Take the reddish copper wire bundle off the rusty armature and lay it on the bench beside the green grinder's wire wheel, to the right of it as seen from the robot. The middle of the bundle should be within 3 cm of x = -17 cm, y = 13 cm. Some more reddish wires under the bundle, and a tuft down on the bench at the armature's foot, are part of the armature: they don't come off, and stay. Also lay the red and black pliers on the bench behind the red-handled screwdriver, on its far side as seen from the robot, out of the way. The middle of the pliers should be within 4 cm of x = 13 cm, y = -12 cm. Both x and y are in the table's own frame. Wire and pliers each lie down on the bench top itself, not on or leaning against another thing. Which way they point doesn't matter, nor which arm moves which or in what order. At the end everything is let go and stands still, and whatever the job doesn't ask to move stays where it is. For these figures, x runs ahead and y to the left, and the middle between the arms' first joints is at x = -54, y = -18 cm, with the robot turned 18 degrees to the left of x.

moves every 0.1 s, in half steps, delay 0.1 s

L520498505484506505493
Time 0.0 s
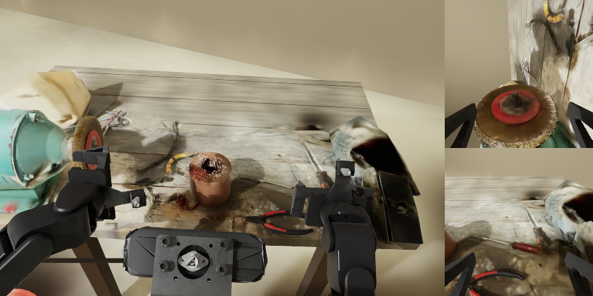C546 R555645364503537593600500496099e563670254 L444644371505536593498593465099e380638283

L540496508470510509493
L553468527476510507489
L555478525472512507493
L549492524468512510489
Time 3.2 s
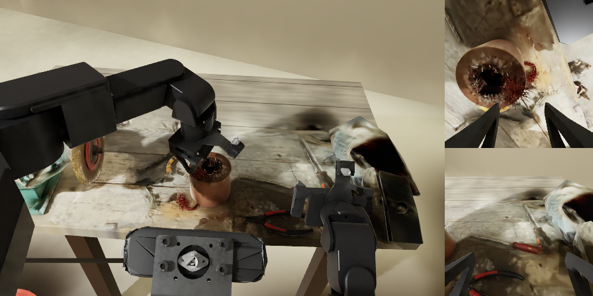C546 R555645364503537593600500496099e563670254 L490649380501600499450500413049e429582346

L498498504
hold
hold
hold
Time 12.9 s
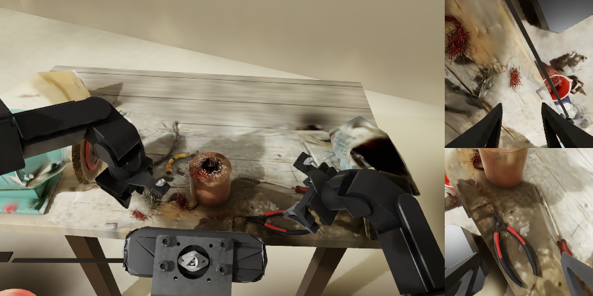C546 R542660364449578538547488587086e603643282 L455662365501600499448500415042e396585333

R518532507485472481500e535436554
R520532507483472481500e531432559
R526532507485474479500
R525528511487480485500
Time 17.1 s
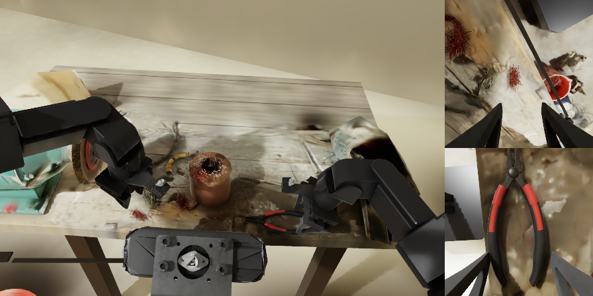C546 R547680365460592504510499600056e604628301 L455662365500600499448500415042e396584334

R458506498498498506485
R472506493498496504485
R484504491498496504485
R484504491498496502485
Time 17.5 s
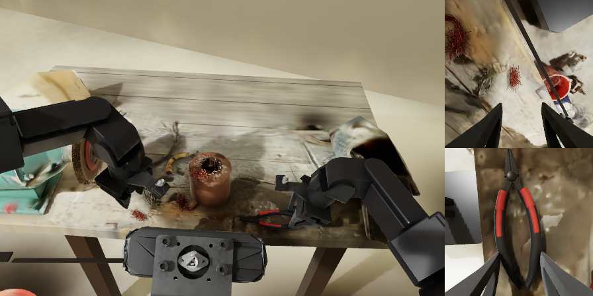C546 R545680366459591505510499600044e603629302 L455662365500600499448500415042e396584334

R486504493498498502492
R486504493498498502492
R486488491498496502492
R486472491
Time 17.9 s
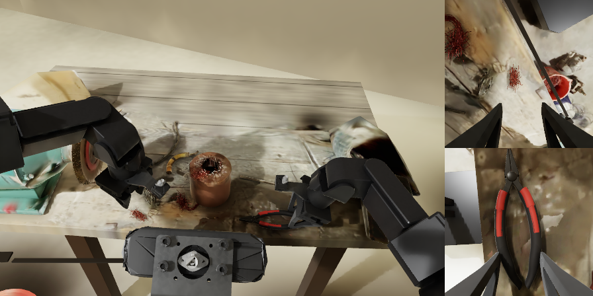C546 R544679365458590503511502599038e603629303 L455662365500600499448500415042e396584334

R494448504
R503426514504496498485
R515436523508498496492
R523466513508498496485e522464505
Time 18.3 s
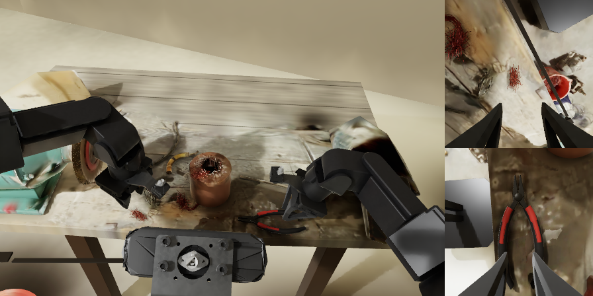C546 R539670367455589502508502600021e603627305 L455662365500600499448500415042e396584334

R530496500504500494487e522476495
R540500498501502490488
R542490502504504494494
R540490502504504494500
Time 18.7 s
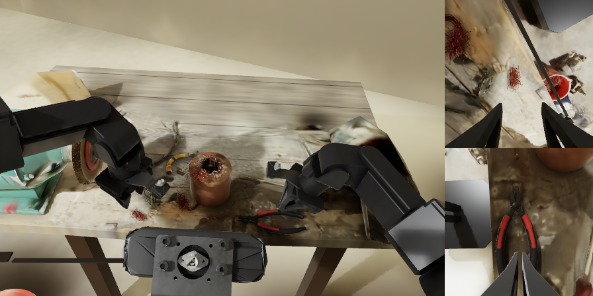C546 R540670366456590502508502600000e603624306 L455662365500600499448500415042e396584334

R532492504502502494500
R512492503
R504496502
R504502498
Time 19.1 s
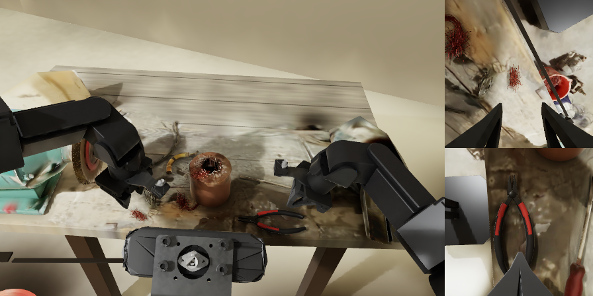C546 R542669367457590503508500600000e605623305 L455662365500600499448500415042e396584334

R506502498
R504502498
hold
hold
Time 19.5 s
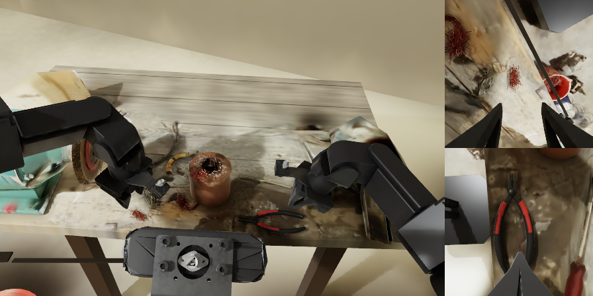C546 R543669367458591503508501600005e605623305 L455662365500600499448500415042e396584334

hold
R494502496500500500540
R488502495500498500540
R484504491500496502540
R482504491500494502540
R478506491500494500536
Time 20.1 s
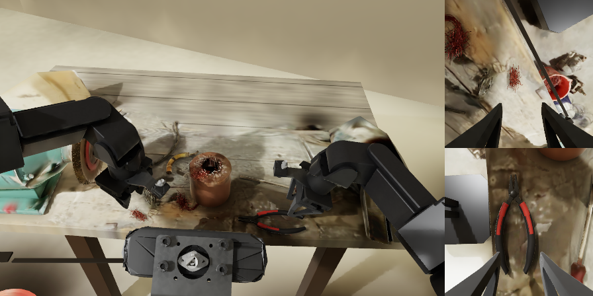C546 R542669366458591503507500600058e605623305 L455662365500600499448500415042e396584334

R475506489500494500522
R476506491500496502507e496496508
R480506493e496496506
R492504496
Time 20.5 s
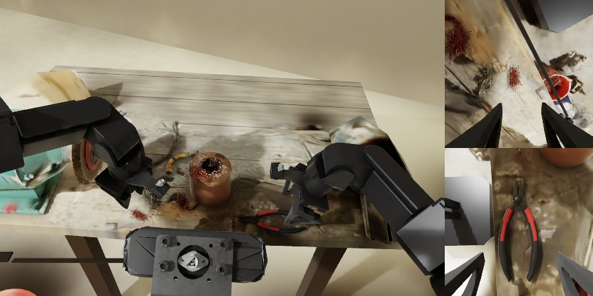C546 R539671364457590501505501600079e605622306 L455662365500600499448500415042e396584334

R498494506
R498494506
R498494504
R498496504
R498496502
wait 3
R494512502
R492526502
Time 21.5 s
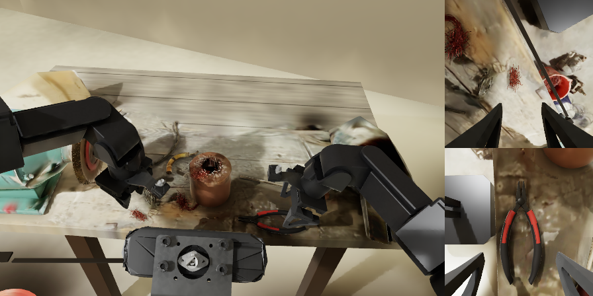C546 R540671365459591503505499600079e605622306 L455662365500600499448500415042e396584334

R488534501
R484538499
R480536493492500504500
R470532492492500506500
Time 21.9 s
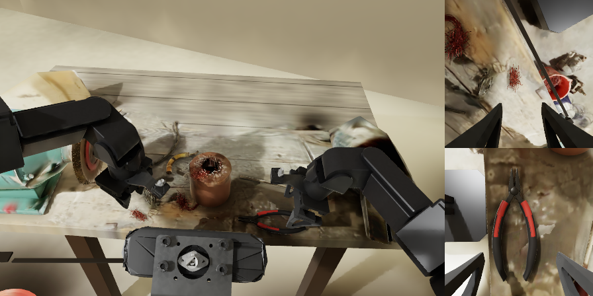C546 R543674366460592504506498600079e605623305 L455662365500600499448500415042e396584334

R466528496496500506500
R464530492496498506500
R457530490494496506500
R458530492494496506500
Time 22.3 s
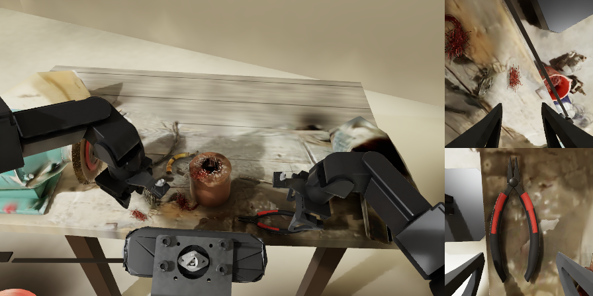C546 R544677366461592505507498600079e605624305 L455662365500600499448500415042e396584334

R458524494494498508500
R460522492494498508500
R460520492496498506500
R460520492496496506500
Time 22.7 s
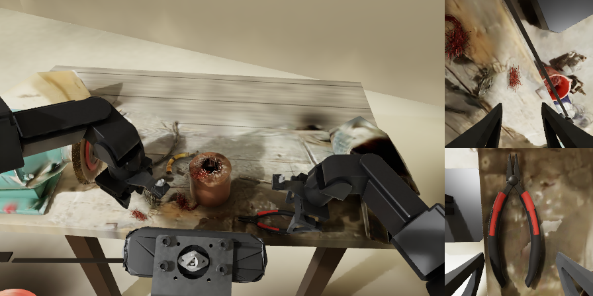C546 R544679366461592504507498600079e604625305 L455662365500600499448500415042e396584334

R458518492496496506500
R458516494496498506500
R458516492494496508500
R458516492494496508500
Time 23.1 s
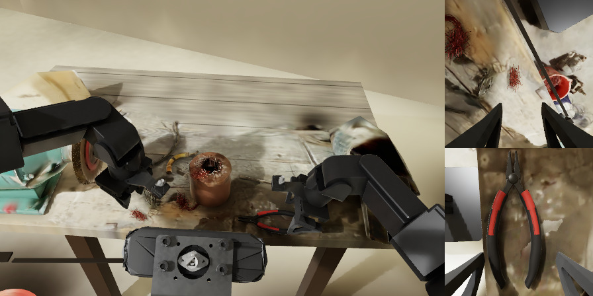C546 R543679366460592504506498600079e603626305 L455662365500600499448500415042e396584334

R458514494494498506500
R458512492496498506500
R468510492496496506500
R488506495
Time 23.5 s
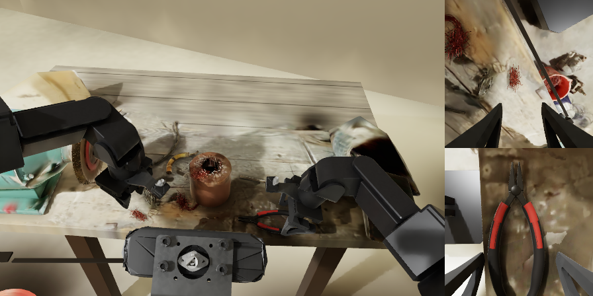C546 R539681365458591502505500600079e602627305 L455662365500600499448500415042e396584334

R496502502
R496498502
R496498502
hold
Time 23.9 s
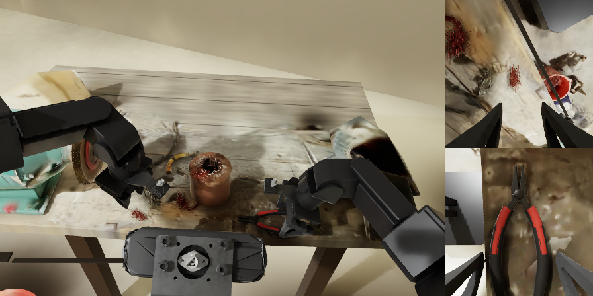C546 R539681365458591502505501600079e601628306 L455662365500600499448500415042e396584334

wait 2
R498498500502500500492
R498498500500500500492
R498498498500500500485
R498500500500500500485
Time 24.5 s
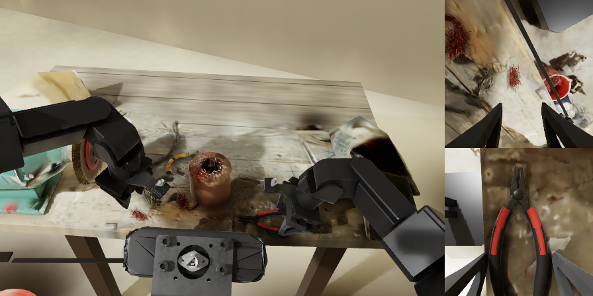C546 R538681365457590502505501600066e601628306 L455662365500600499448500415042e396584334

R498500498502500500485
R500500500500500500485
R500502498500500500485
R500502498500500500485
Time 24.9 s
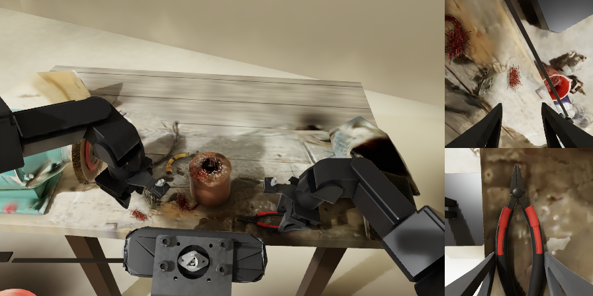C546 R538681365458591502505500600053e601628306 L455662365500600499448500415042e396584334

R500502498500500500492
R500502498500500500492
R500502498500500500492
hold
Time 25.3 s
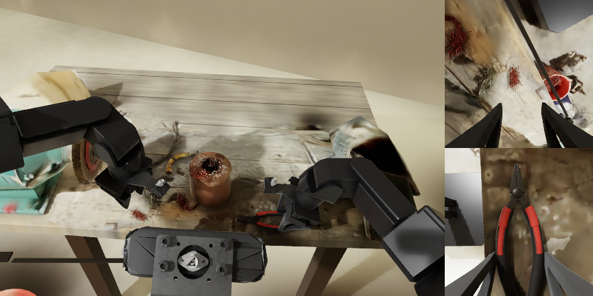C546 R538681365457590502505500600053e601628306 L455662365500600499448500415042e396584334

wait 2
R502488500
R502474502
R507444518
R518420535
R524432541508500496490
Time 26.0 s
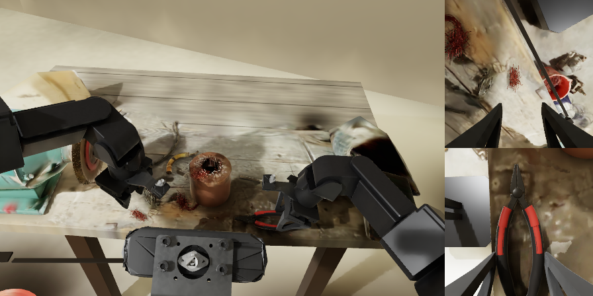C546 R536672367456590500504502600053e601625308 L455662365500600499448500415042e396584334

R529464529506502496490
R528494507
R528500503500504496490
R526500503500504496490
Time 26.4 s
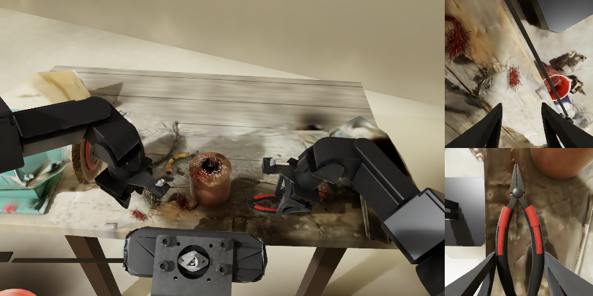C546 R536670369456590501503500600053e601622310 L455662365500600499448500415042e396584334

R526498503
R526500503
R524500503
R524498505
R518498503
R506496504
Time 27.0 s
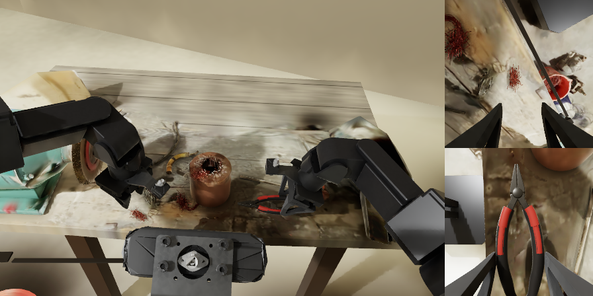C546 R539670369457590502505501600053e602622309 L455662365500600499448500415042e396584334

R500496502
R500496502
R500496502
R500496502
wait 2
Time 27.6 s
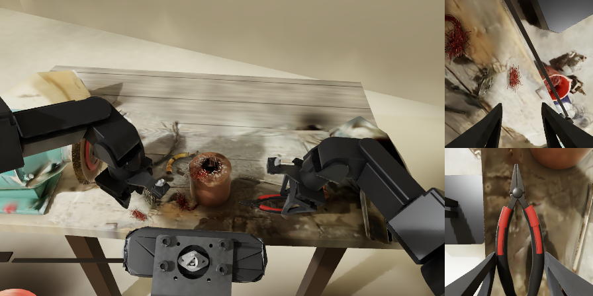C546 R539670369458591502505500600053e602621310 L455662365500600499448500415042e396584334

hold
R503496530500512500490
R509492560500524500490
R505492556500520500490
R489492559500518502490
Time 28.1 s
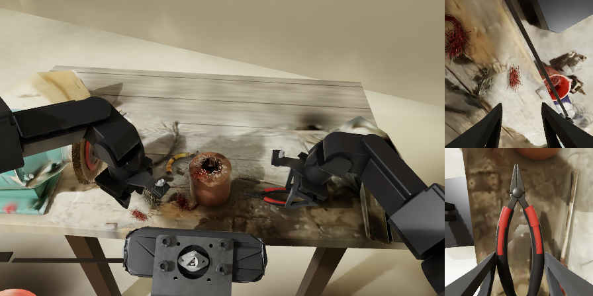C546 R546669377461592507519500598053e602619311 L455662365500600499448500415042e396584334

R475492567500522504490
R463490564502518508490
R449486567502516510490
R454492572500520508490
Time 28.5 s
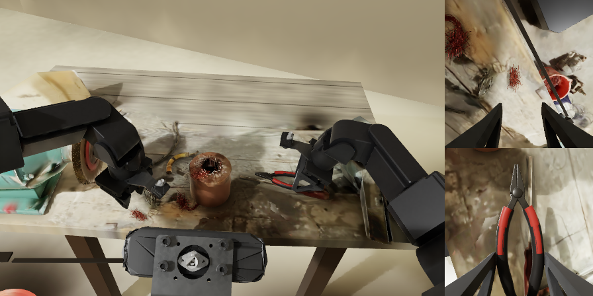C546 R549668387463592514533500594053e599617315 L455662365500600499448500415042e396584334

R455494564500516506490
R455492564500516506490
R458498572500520506490
R453498562500516508490
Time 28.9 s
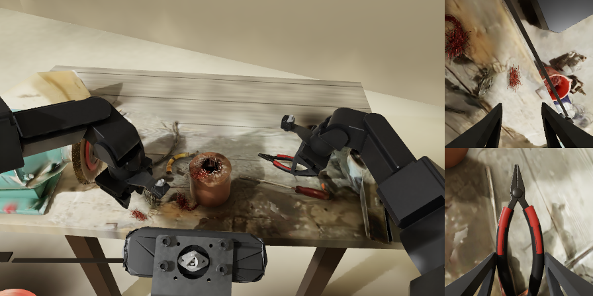C546 R551668402466592521551499586053e593614321 L455662365500600499448500415042e396584334

R449510557500516508490
R451524553500516506490
R448530545498514506490
R445518527498506504490
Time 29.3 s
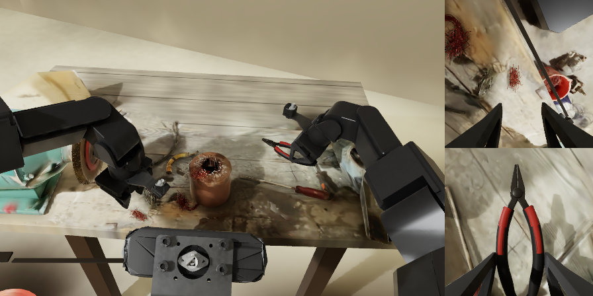C546 R552671411468591527563499578053e587612326 L455662365500600499448500415042e396584334

R444522511
R442528505498494504490
R440532501496494502490
R436526501498492502490
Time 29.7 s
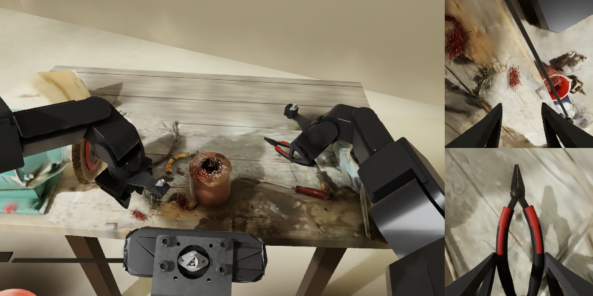C546 R553675412469591527565500576053e584611328 L455662365500600499448500415042e396584334

R436518503500492504490
R438516503500492504490
R438516503500492502490
R436516503498492502490
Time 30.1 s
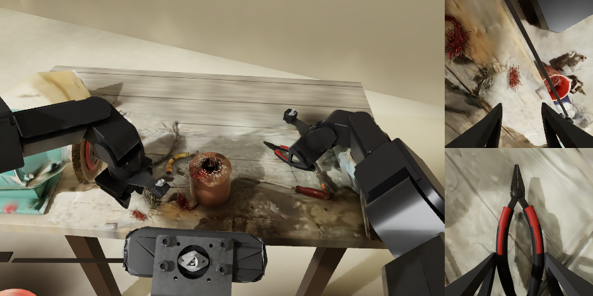C546 R554679412469591528565500576053e582611329 L455662365500600499448500415042e396584334

R434514503498490504490
R436506503500490502490
R440502503500492502490
R438502501500492504490
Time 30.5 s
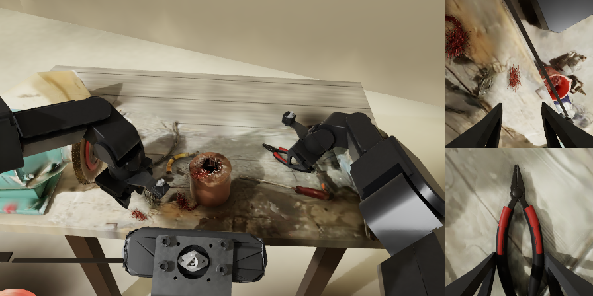C546 R553680413469591527565500576053e580610330 L455662365500600499448500415042e396584334

R440504501500492504490
R440504499500492502490
R440502499500492502490
R444502499500492504490
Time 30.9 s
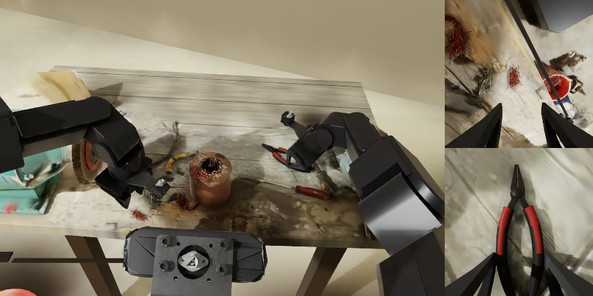C546 R551680413469591527565500576053e579610331 L455662365500600499448500415042e396584334

R460504498500494504490
R484504497
R502506496
R504504498
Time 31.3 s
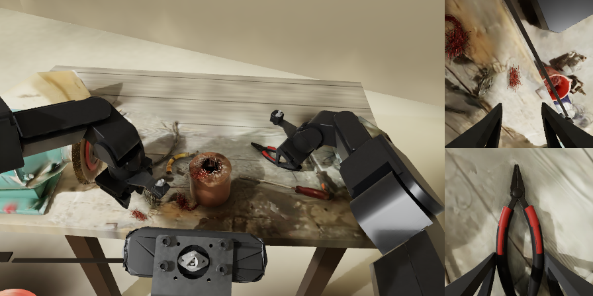C546 R545680413467591526562500578053e577611332 L455662365500600499448500415042e396584334

R504502498
R506502500
R504502500
R506502500
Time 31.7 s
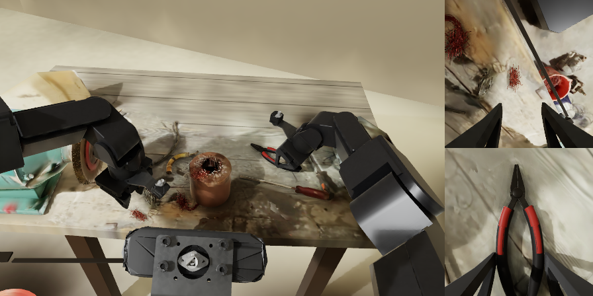C546 R545680413466590526562500578053e577611331 L455662365500600499448500415042e396584334

R506502500
R506502500
R506502500
R504500500
hold
R502500500500500500528
R504500500500500500528
R504500500500500500520
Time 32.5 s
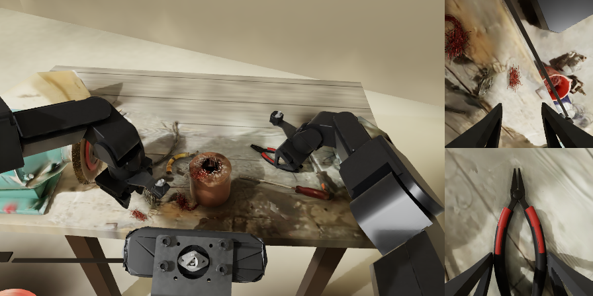C546 R545680413466590527562500578076e577611331 L455662365500600499448500415042e396584334

hold
hold
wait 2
R504484500
R504468500
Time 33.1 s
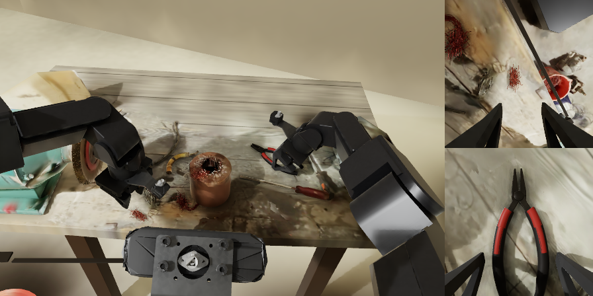C546 R544679412467591525562501579079e579611330 L455662365500600499448500415042e396584334

R512438493
R541424482
R563426479
R561428481
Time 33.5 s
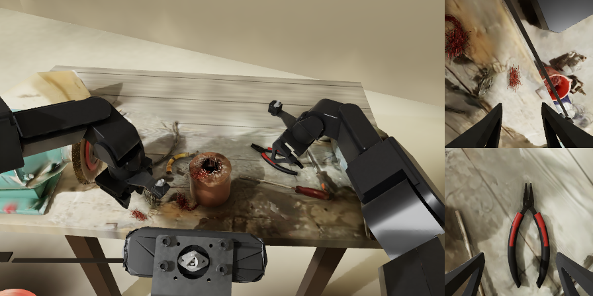C546 R547666410466591524561502579079e584612327 L455662365500600499448500415042e396584334

R532452490
R520480497
R524500497
R526502497
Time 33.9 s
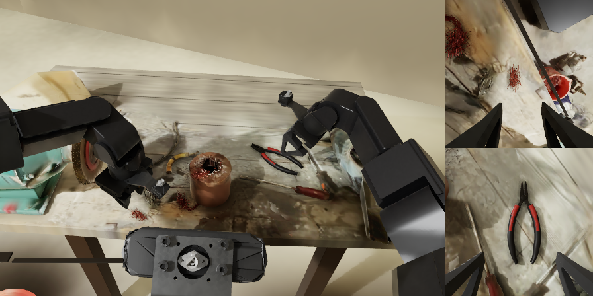C546 R547661409465590526560501580079e589612325 L455662365500600499448500415042e396584334

R526502497
R526502497
R524502497
R516502499
R504500500
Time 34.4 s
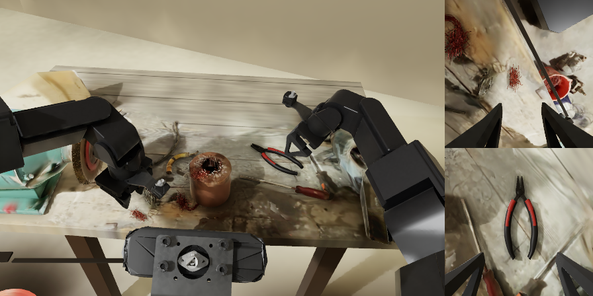C546 R550662409466590526562500579079e590612324 L455662365500600499448500415042e396584334

hold
hold
hold
hold
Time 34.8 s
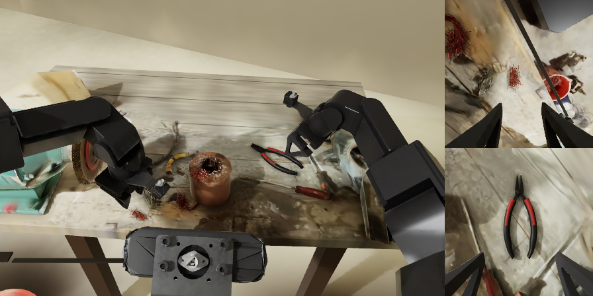C546 R550662409466590526562500579079e590612324 L455662365500600499448500415042e396584334

hold
hold
hold
hold
